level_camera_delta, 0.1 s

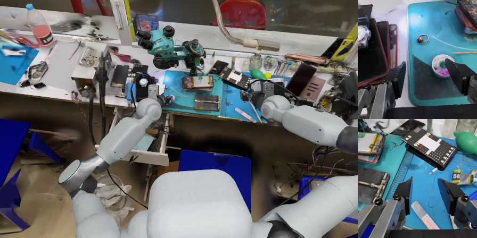R 302 1000 703, -11 70 70, 99 0 15, 38. L -77 1077 737, 13 71 69, 99 -2 -17, 56. Camera 1127, 0 87 49, 100 0 0

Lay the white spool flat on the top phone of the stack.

R500500500500500500501 L532502485495505503501
